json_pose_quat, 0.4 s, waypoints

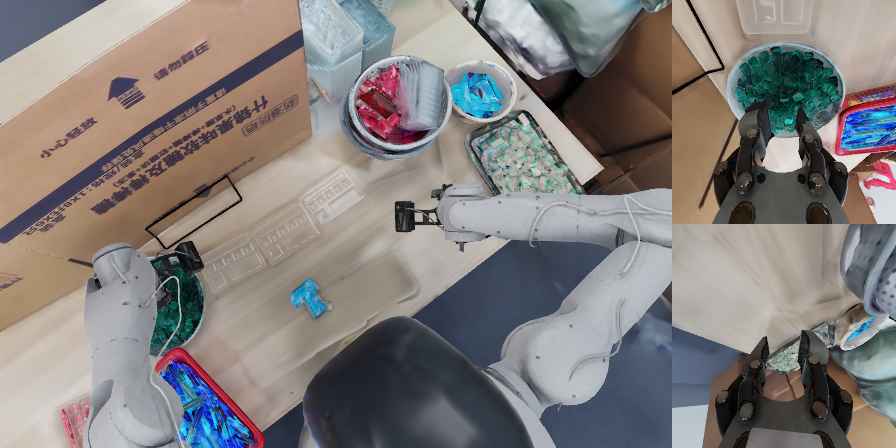R 322 -401 133, 26 -23 -94, 79 -51 34, 41. L 542 237 123, 0 0 -100, -99 12 0, 30. Camera 191 10 1306, 20 -15 -97, -59 -80 0
{"right": {"position": [0.322, -0.401, 0.133], "rotation": [0.163, 0.868, 0.466, 0.061], "gripper": 0.041}, "left": {"position": [0.542, 0.237, 0.123], "rotation": [0.001, -0.662, 0.749, -0.002], "gripper": 0.030}}

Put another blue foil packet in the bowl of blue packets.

{"right": {"position": [0.325, -0.326, 0.121], "rotation": [0.126, 0.746, 0.654, 0.017], "gripper": 0.042}}
